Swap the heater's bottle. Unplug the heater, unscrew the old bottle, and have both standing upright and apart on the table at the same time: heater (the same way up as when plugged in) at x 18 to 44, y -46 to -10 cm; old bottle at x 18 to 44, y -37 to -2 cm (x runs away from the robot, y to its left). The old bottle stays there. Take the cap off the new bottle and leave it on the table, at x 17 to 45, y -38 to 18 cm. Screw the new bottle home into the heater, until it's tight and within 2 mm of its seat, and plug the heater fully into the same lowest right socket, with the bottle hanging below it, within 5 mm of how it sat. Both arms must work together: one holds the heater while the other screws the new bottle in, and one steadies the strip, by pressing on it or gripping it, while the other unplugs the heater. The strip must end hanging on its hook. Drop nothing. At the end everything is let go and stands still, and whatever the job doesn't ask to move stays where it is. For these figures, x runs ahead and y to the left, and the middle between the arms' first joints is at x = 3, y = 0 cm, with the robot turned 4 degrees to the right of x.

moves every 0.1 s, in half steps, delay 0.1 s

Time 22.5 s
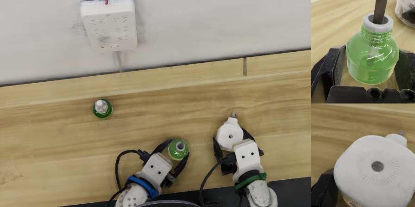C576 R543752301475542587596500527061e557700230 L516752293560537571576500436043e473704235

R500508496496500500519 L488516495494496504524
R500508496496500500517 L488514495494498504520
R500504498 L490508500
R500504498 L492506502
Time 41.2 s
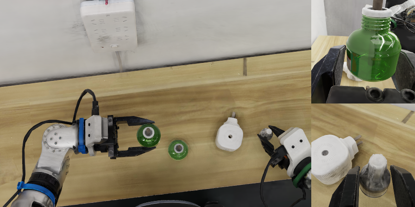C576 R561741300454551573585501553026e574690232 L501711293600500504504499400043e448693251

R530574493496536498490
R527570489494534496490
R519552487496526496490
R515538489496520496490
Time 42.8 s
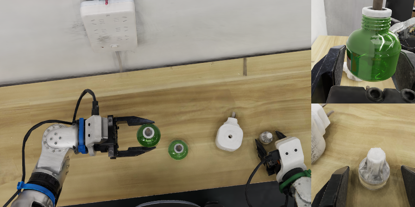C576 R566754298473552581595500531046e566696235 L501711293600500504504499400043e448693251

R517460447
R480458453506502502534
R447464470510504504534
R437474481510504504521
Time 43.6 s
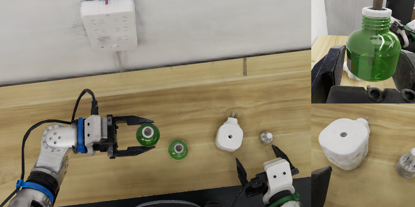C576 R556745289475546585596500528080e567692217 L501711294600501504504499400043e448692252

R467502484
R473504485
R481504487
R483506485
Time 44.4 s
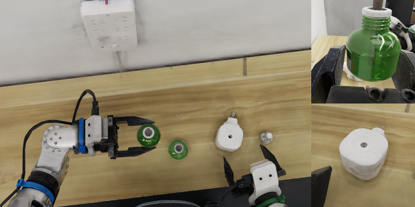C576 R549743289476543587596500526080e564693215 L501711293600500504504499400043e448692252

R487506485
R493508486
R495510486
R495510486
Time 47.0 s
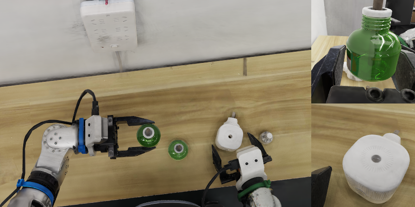C576 R544749297476544586596501527080e560698224 L501711293600500504504499400043e448692252

R493520522
R496512510500500500460
R498506506502500500460
R500500504502500500460
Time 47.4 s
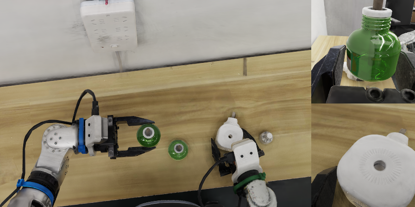C576 R543752300476545586596501527064e558699229 L501711293600500504504499400043e448692252

R500498504500500500460
R500500504500500500460
R500498504500500500460
R502498504
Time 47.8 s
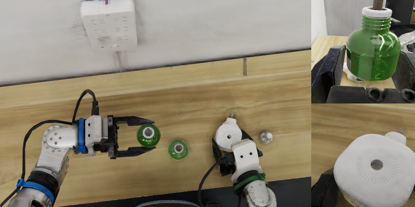C576 R543752300476545586596501527061e558699229 L501711293600500504504499400042e448692252

R500498506
R500484504
R502468504
R500440508
R495418512
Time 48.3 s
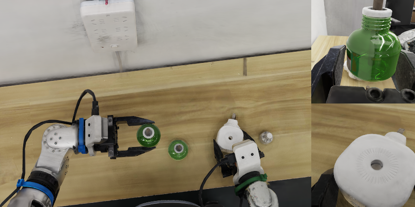C576 R543750299476546585596500527061e560698226 L501711293600500504504499400042e448692252

R493412512
R489408512504498504490
R491408512504496504490
R494404510504496502490
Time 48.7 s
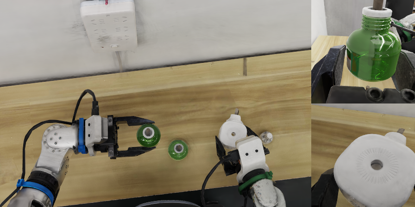C576 R543737299475546585596499528061e565694221 L501711293600500504504499400042e448692252

R496430510
R490430508502488502490
R486424505502480502490
R484420503502476502490
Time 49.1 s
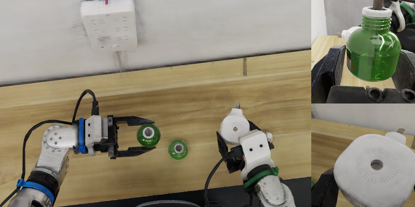C576 R542725300471546584594499533061e570691220 L501711293600500504504499400042e448692252

R476424501502470504490
R474428501502464504490
R470430501504458504490
R470434501504456504490
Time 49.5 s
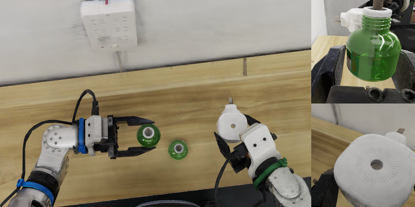C576 R538714299454547576586500552061e577685224 L501711293600500504504499400042e448692252

R472438501504456504490
R472438501502456504490
R472438501502458504490
R476442501502458502490
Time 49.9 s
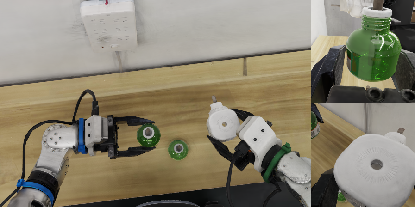C576 R531704298434546560567501574061e582680231 L501711293600500504504499400042e448692252

R476442501502458504490 L500502500502500498490
R478442503502458504490
R476444501500458504490 L500502500504500496490
R478446499500458502490 L502500502506500494490
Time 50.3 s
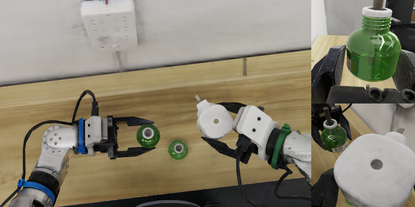C576 R526695297420545540544501590061e584676240 L501711293600500504504499400042e448693252

R476446499500458502490 L502498502504500494490
R476448499500460502490
R472454499498460502490
R468462499498458502490
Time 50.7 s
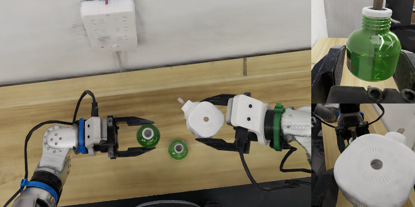C576 R520687296412545516518501598061e583672251 L501711293600498504504501400042e450693252

R460470498500458502490
R454480498500460502490 Le496494508
R446488497502460500490 Le496492508
R446494499502462500490
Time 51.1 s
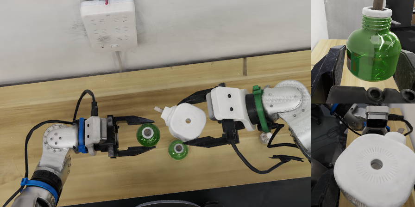C576 R512683293411544490490503599061e577672262 L501711294600497504504502400042e450693253

R462496504502474500490 L500506498
R470496507502480502490 L498504500
R472492509504482502490
R470488509506482504490
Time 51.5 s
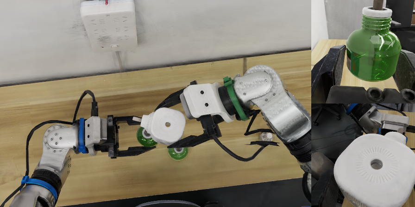C576 R504685292414544473472504596061e570673269 L501711294600497504504502400042e449692253

R476486509506486502490
R480486509506488502490
R486482509506494504490
R488482509506494504490e493478514
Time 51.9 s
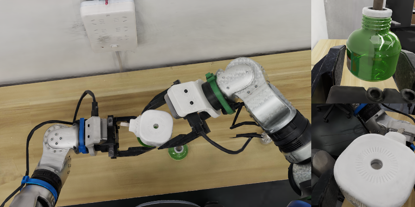C576 R500686291418545465463504593061e566673273 L501711294600497504504502400042e449692254

R486482509506494504490e491476516
R482480509504492506490
R480480507502492506490
R484478509504494506490
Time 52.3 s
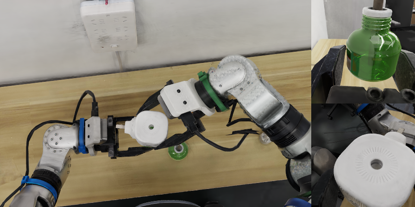C576 R498687291420545461458504591061e564671275 L501711293600498504504502400042e449692254

R492478510504498506490
R495478512506500506490
R495478512506502506490
R495478512506502504490
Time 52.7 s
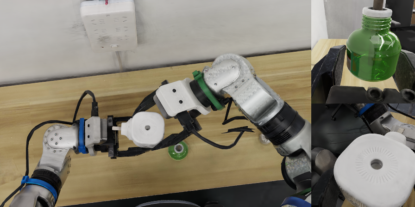C576 R497687291421545459456505590061e562671275 L501711293600498504504502400042e449692254

R495478512506502504490e500484506
R495478512504502504490
R496474510504500506490
R495474512504502508490
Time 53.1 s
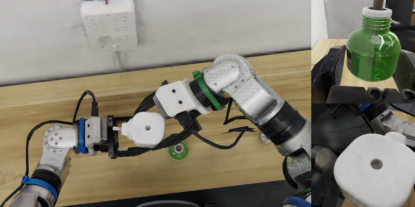C576 R497687291421546459456505590061e563670276 L501711293600498504504502400042e449692254

R495474512506502508490
R495474512506502508490
R495474512504502506490
R495474512504502506490
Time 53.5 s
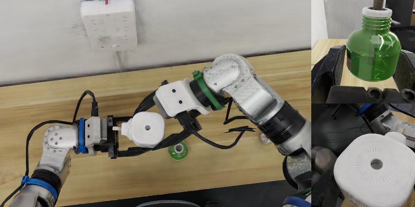C576 R497687291421545459456504590061e563670276 L501711293600498504504502400042e449692254

R495474512504502506490
R495488514504502506490
R497500514504502506490
R497518516504502506490
R497530516506502504490
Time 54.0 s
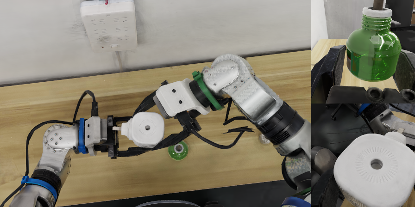C576 R497689291421544458456505590061e562671275 L501711293600498504504502400042e449692254

R497534516506502504490
R497532514506502504490
R497524514506502504490e496500502
R497522512e498496504
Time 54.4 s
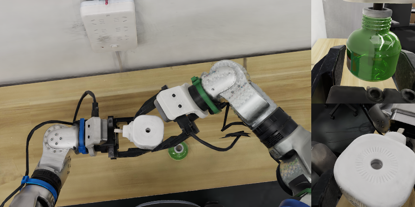C576 R497697291420544459456504590061e561675274 L501711293600498503503501400042e449692253

R500516508
R500516510 L500498504
R500520508 L502494504
R502526508 L504490502
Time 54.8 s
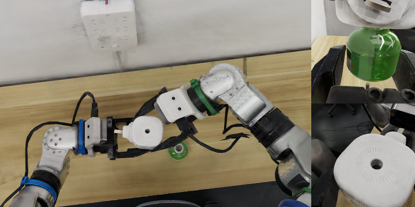C576 R496701292419543459455501590061e561676274 L501713293600499504504499400042e449692253

R504520508500512496490 L506488502504492496505
R504514510500522494490 L508484502506486494500
R506508508498534494490 L510478502508476494500
R506506510498544494490 L508476506510468494500
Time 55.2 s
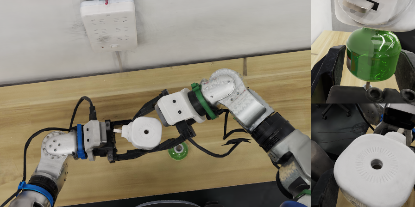C576 R496703292416542465462499592061e562677272 L500715293599502512512497401043e447693250

R506502510496548496490 L508474506510462492500
R505500512498550496490 L508472508512460493500
R503498514498548496490 L506472508512460495500
R503496512498548498490 L506474508510460496500
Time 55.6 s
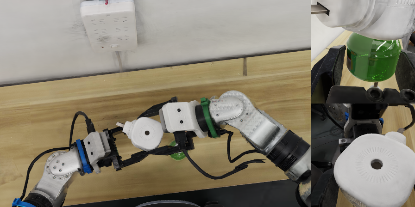C576 R496704292410543489488500599061e569678266 L500715293594502535535498406043e443692243

R505498514498548498490 L506474506510460494500
R505498512498548498490 L506474504510460494500
R505496512498548496490 L506474504512460495500
R505496512498550496490 L506474504510460494500
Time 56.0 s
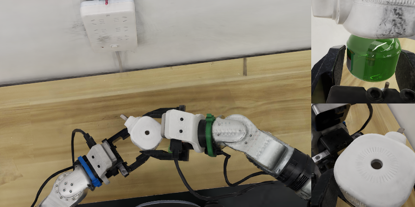C576 R496704293411543514516501599061e574679261 L499715294582503558558499418043e441693237

R507498512498548496490 L506474504510462494500
R507500512498548498490 L506476502508462496500
R510500510498548498490 L506478502508460496500
R510502510498548496490 L504478500508460496500
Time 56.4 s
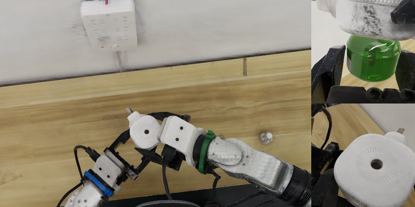C576 R496704294418543538543502590061e574682257 L499714295565503576576501435044e443695231

R511500513500550496490 L502478502508458496490
R511502513500550496490 L502480500508458496490
R513502513500550494490 L502484500506458498490
R513502515500550494490 L502484498506458498490
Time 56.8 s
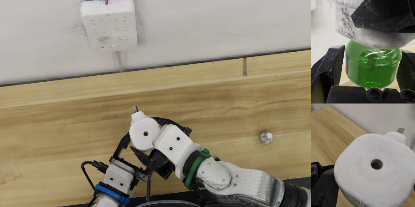C576 R496704293431543558565503576061e571688253 L498713295544502590590502456044e448698227

R513504513500542494490 L502486496506466498490
R514504511500536496490 L504486494504474498490
R512498511502522496490 L506488492504486498490
R512494509502512494490e495496514 L506490492504494498490
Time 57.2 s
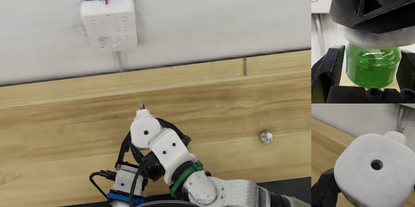C576 R497703294446544572580503559061e565693251 L498713296525500597597502475044e454700224

R510492506500506492490e501490520 L510494494502498500504
R510490506500504494490 L508498494
R508490506500504496490 L508500494
R508486506 L506502494
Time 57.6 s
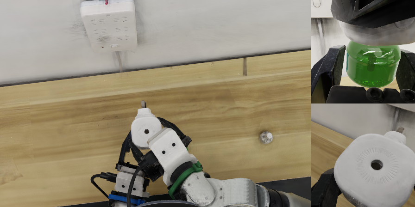C576 R497701294448544573582502557061e564693253 L498711296524498597597501476043e454701223

R506482506 L504504494
R504486506 L502506494
R504488506 L502510494
R502490506 L500510494
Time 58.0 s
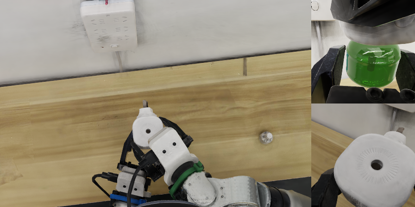C576 R498700294449546573582501557061e564693254 L499710296524496597597500476043e455701223

R502490506 L500510494
R502492506 L500512494496498504500
R502492508 L500512494
R502492508 L500512494
R502492508 L500512494496498504500
R502492506 L500512494496498504500
R502492506 L500512494
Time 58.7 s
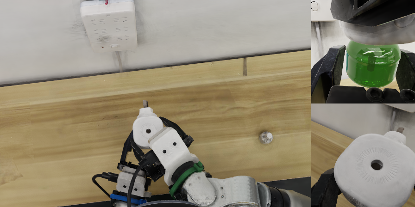C576 R498700294449546573582501557061e564693254 L499710296524496597597500476043e455701223

R502492508 L500510494
R502492508 L500508496
R502492508 L502508496
R502490508 L502508496
R502492508 L502508496
R502490508 L502508496
R502490508 L502508496
R502490508 L502508496
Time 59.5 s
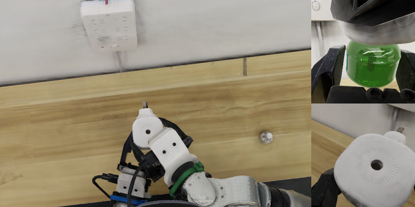C576 R498701294449546572582501557061e564693254 L499710295523496597597501477043e455701223

R502490510 L500506498
R502490510 L500506498
R504490510 L502506498
R504490510 L502504498
R502490510 L502506498
R502490510 L502506498
R502490510 L502506498
R502490510 L502506498
R502490510 L502506498
R502490510 L502506498
R504490510 L500504498498500502519
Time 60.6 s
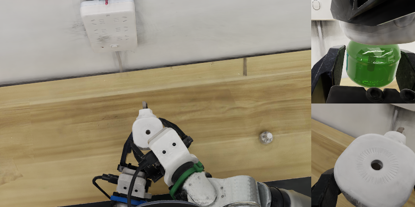C576 R498701294448546572582501558061e564692254 L499710295523497597597500477043e455701223

R504492510 L502504498498500502519
R500492506 L502500498500502498512
R496496500 L508480500506506492500
R496496500 L508478500508506492500
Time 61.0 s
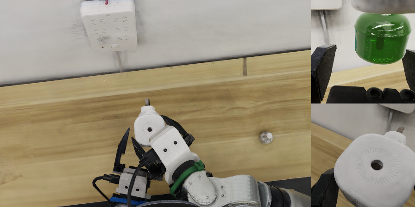C576 R499700295450546574583500556061e564692254 L498714295521503598598505479061e455701223

R496496500 L510476500508506490500
R496496500 L510476500508504490500
R496496500500492502490 L510478500506512490500
R494498500500484500490 L510476500506520492500
